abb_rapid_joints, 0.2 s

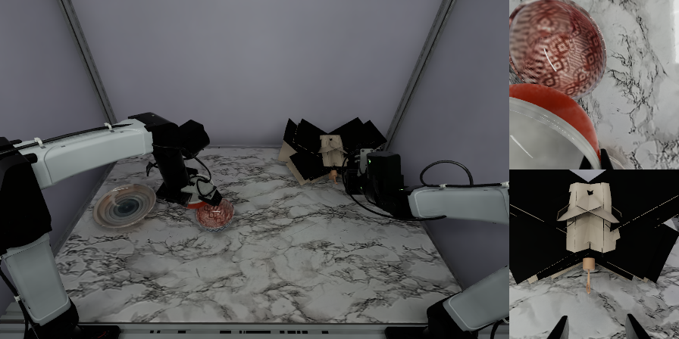R joints 19 86 41 15 16 9, 415 -308 137, 89 2 -46, 2 -100 0, 44. L joints -38 104 93 -73 -3 69, 292 187 144, 12 -2 -99, -96 27 -12, 7. Camera -173 5 657, 76 -1 -65, 0 -100 1
T_ROB_R: MoveAbsJ [19.4,85.7,40.7,15.2,15.9,9.0], vmax, fine, tool0;
T_ROB_R: g_MoveTo 43.9;
T_ROB_L: MoveAbsJ [-38.0,104.2,92.7,-72.9,-3.4,68.5], vmax, fine, tool0;
T_ROB_L: g_MoveTo 7.0;

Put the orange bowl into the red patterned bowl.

T_ROB_R: g_MoveTo 45.2;
T_ROB_L: MoveAbsJ [-40.9,106.3,96.1,-72.1,-3.2,69.2], vmax, fine, tool0;
T_ROB_L: g_MoveTo 0.0;
